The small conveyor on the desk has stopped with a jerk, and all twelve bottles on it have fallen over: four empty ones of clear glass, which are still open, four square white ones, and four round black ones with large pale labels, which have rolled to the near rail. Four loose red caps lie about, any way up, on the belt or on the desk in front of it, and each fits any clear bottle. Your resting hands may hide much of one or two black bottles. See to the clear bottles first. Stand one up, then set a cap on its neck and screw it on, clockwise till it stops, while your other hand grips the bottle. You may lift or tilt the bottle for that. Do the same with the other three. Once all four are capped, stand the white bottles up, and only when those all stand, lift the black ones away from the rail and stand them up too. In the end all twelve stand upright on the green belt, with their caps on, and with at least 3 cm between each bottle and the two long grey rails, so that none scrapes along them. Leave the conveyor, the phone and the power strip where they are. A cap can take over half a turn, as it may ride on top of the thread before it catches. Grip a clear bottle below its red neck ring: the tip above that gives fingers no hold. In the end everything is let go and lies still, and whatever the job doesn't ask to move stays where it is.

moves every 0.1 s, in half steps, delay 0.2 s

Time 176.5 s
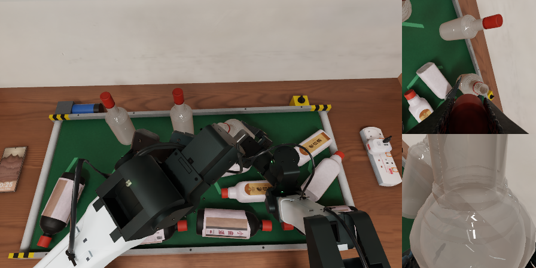C562 R518668341445513583565445552066 L489623308498569573531431566029

R469392487538492498490 L509496519508498501490
R469392487538492498490 L510500521506498499490
R469390487538492500490 L507510519
R469390487538492500490 L507516519
R467390485536492500490 L509520519
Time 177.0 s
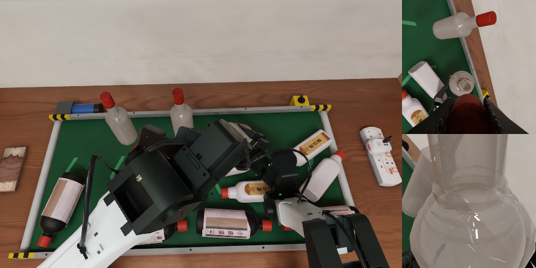C562 R516668339444512582560438551066 L492623310499567575529429564029

R469392487535492502490 L507518517
R474394492533494505490 L505516515501498506490
R479396493531496505490 L502514514501498506490
R481398495529496505490 L502510514
R481398495529496505490 L500510514
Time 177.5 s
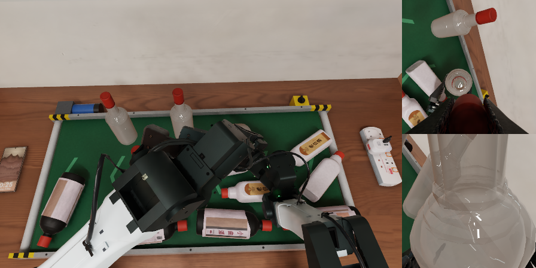C562 R514667338442511581557434549066 L493624311499566575529429564029

R481396495530496507490 L500508514
R483406497527496506490 L500508510
R490430502519498505490 L497504509
R495458505511498504490 L497500505
R499480504507500503490 L496498503
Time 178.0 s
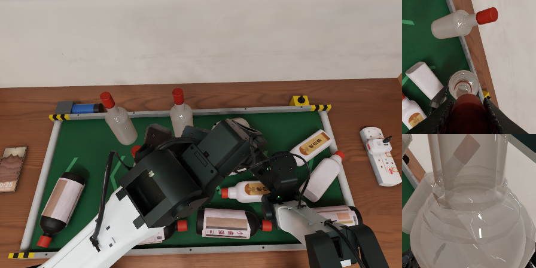C562 R512658337441503580556430544066 L494626312498566575530429564029

R498490502
R498496502
hold
hold
hold
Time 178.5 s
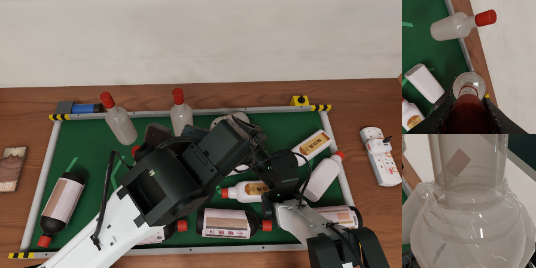C562 R512654337440499580557429541066 L493626313497566575531429564029

hold
L505512507
L510520512
L510522511
L510520511
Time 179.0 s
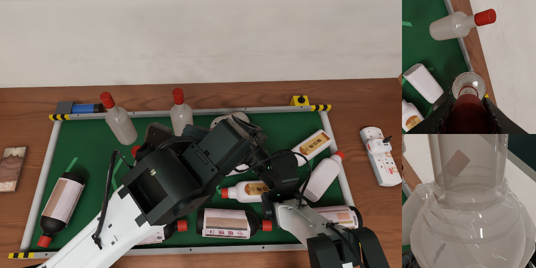C562 R512654337440498580557429541066 L494627314497566575530429563029

L512520512
L510518509
L510518509
L509516507
L507514507
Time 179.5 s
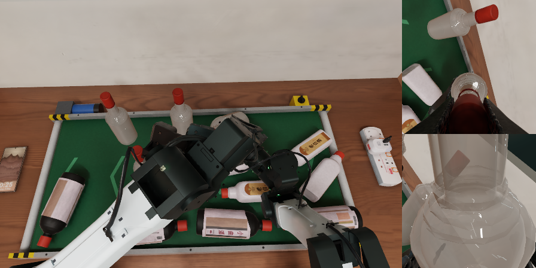C562 R511654337440498580557429541066 L495630316497565576530428563029

L509516507
L510516509
L509516507
L507512503
L504508499
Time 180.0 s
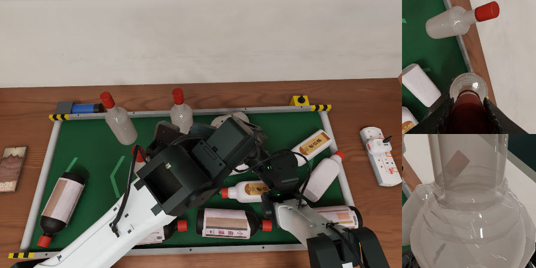C562 R511654337440498580557429541066 L496631318496565576530428563029

L504506499
L504506499
L504506499
L504506499
L504506499
L502506500
L502504498
L502504498
L502504498
L502504498
L502504498
L502502498
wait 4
L504506501
L509510505
L510514509
L512516510
L510516509
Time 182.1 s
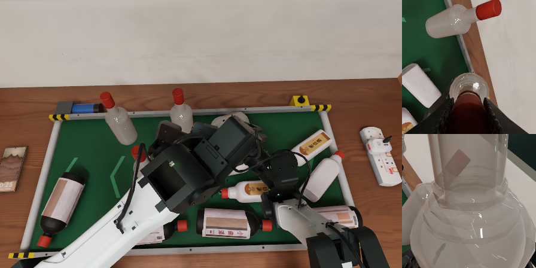C562 R511654337440499580557429541066 L497633319496565576530429563029

L507510505500500500521
L504506501500500500521
L504504501498500500517
L500496502
L499490504
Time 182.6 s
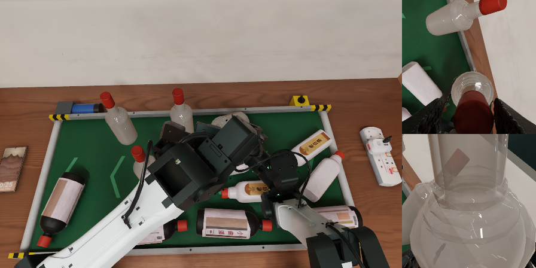C562 R512654338441499581558429541066 L499636320497567574531430564048

L499484504506498497500
L499484504502502488500
L501484504499504480500
L498486500493508473500
L493482495491510469500
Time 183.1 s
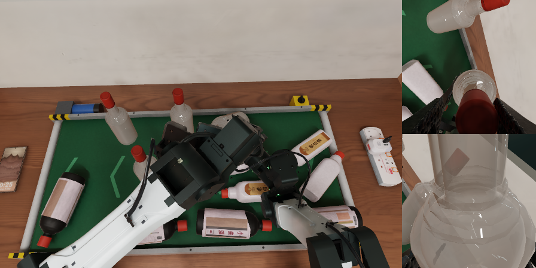C562 R512654338441499581558429541066 L500637320499568574530430565048

L492474489490512465500
L496470487490512465500
L499474484490514465500
L502478486490514463500
L501480484488514464500
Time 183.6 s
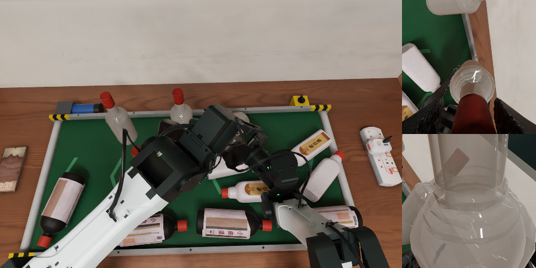C562 R512654338441499581558429541066 L500638322514572568521430569048

L501476484488514464500
L503474483488514464500
L503474481489514461500
L503474481493510471500
L501476480495506481500
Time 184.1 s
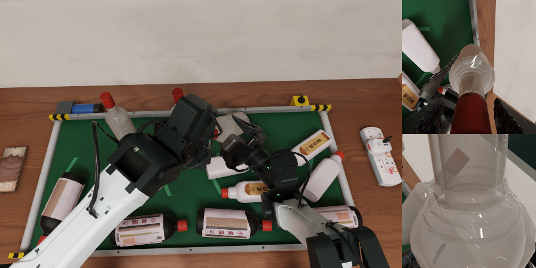C562 R512654338441499581558429541066 L500638322533572561512433573048

L501474484498504486500
L498474486500500488500
L494474491502498489500
L492474491503498491500
L493476493503498493500
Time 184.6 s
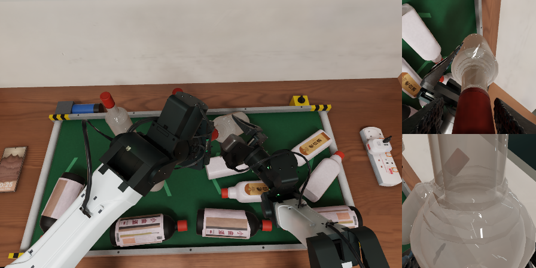C562 R512654338441499581558429541066 L501638321540572556511435575048

L495486497
L498496498
hold
hold
hold
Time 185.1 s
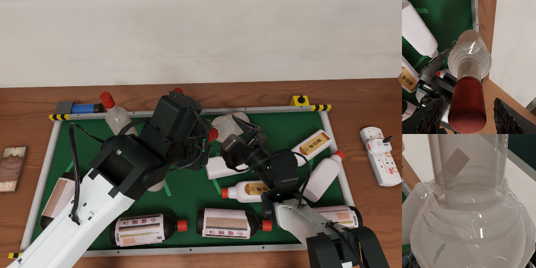C562 R512654338441499581558429541066 L500635320542570558508434575048

hold
L500502502500500500460
L500500502500500500460
L500500500500500500473
L500500500500500500473
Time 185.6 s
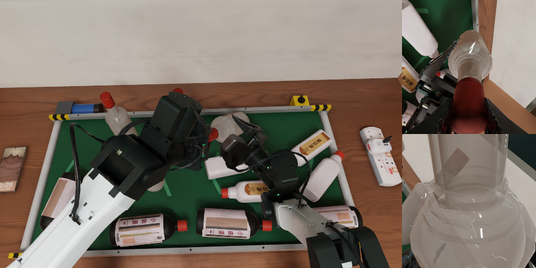C562 R512654338441499581558429541066 L500635320542570558508434575028

L500500500500500500473
L503506506
L508512509
L508516513
L511520514
R497500496 L512524514
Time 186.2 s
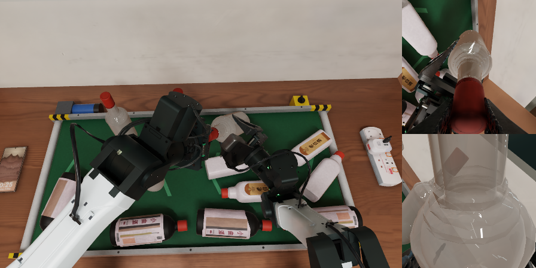C562 R512654338441499581558429541066 L500635320543569558507434574028

R495500497 L513528516
R493500495 L513530518
R493500495 L513530516517528528490
R493500495 L513530516535558551490
R493500495 L512530514551582573490
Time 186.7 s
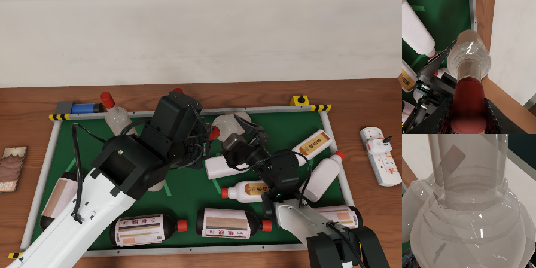C562 R513654338443498582559430540066 L501635321544568558508432573028

R491500495 L512530514561596583490
R491500495 L512530514563602587490
R491500495 L512530514566604590490
R491500495 L512528514568606592490
R491500493498494500490 L512528514568610594490
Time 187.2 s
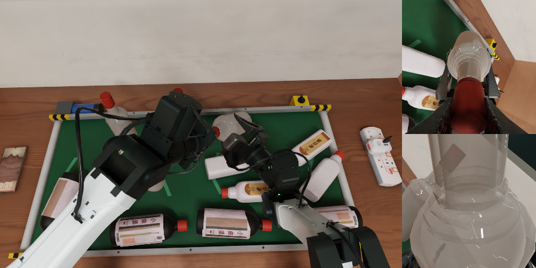C562 R513654339443499582558429539066 L501635322546567558561429534028

R491502493496494501490 L500500500500500500490
R486506490496490501490 L500500500500500500490
R488502492498492500490 L502500502497496496490
R497492496 L505492505
R497492496 L505492505
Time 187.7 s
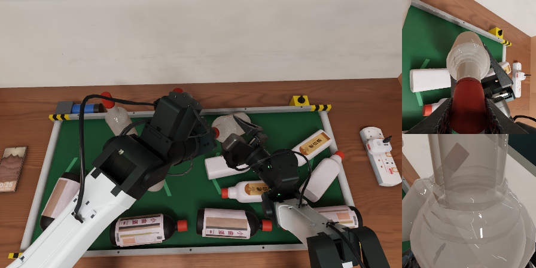C562 R513655338442500581558430542066 L500635322546568557579439507029

R497492496 L508496509501496494490
R498494498 L510500512496490488490
R498494498 L512504514493486485490
R498496498 L512504514512512508490
R498496498 L512504514532540533490
R498496498 L512504514550566555490
R495500497 L510508512561584571490
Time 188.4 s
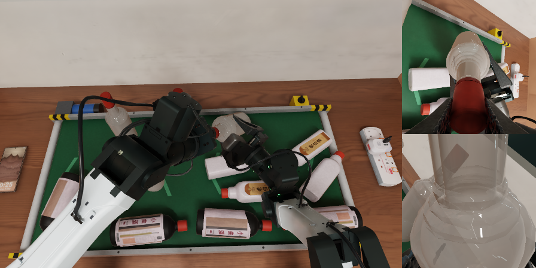C562 R513655338442499581558430541066 L500635322547567557579439507029

R488506492498492498490 L500500500500500500490
R488508492497492496490 L500500500500500500490
R491504493498494498490 L502500502495492493490
R500496500 L505492507
R500494500 L505492507
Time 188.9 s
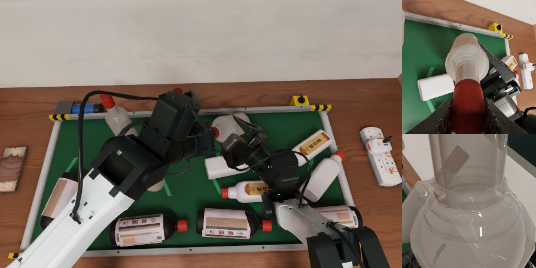C562 R512655338441500581558430542066 L500634322548567557585448491029

R502494502 L506492509
R502494502 L498480498
R502494502 L490468488
R502494502 L490468489506500497517
R509494507504508499490 L495468495508502497517
R516496512504510497490 L502470498508504497514
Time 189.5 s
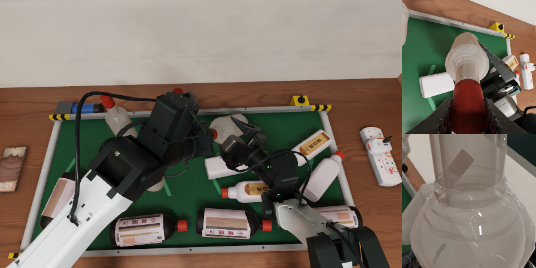C562 R510655337438500578557431544066 L499634321547568557585448493029

R530498519502518498490 L502480500506504499500
R534500523502522498490 L504482501506504499500
R532500523502520500490 L504482499506504499500
R528500522500518500490 L491466485
R525502518498516500490 L479450471
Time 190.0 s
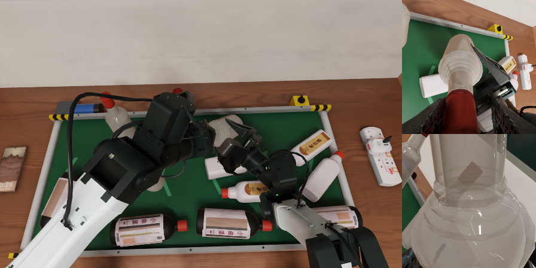C562 R508654335434499575554429546066 L499632321547567558584447492044

R521502515498512500490 L466434457
R516500510498508500490 L460422452506500497500
R507498505 L465432459
R499500508495502507490 L454454465504496497500
R496500515490504512490 L442476467502490500500
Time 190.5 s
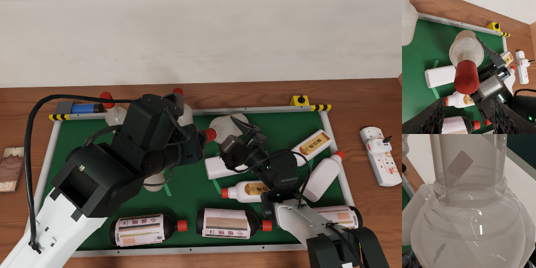C562 R511655337439499580557429543066 L493623314548566558584447491044

R493500519486504514490 L431490463500488502500
R489504528479504522490 L424508460497486505500
R487512531476504524490 L423522464495484505500
R481520534472504527490 L424530470493484507500
R477534534466502528490 L424534468493484507500
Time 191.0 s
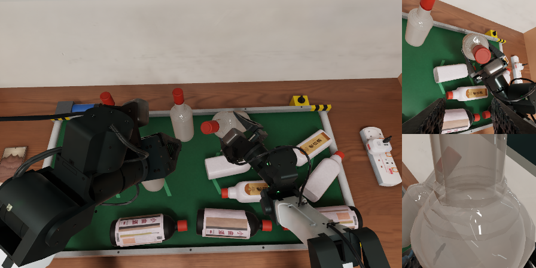C562 R512653340444499583563435542066 L480615305547562563583445493044

R474538537463502531490 L424534468495482505500
R475534533466502530490 L434534470495486505500
R474532537465504532490 L461530484493490505500
R472538541462506537490 L485530496493496505500
R471544545458508539490 L499534506491498508500
